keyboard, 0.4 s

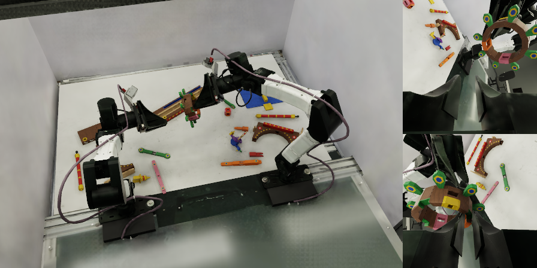R -14 860 819, -93 36 -6, 26 76 60, 12. L -140 905 778, 91 6 41, 25 -88 -41, 24. Camera 1148, 0 78 62, 100 0 0

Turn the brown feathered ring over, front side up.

R> d32 f1 s13 k22 e15 l17 x12 L> x1
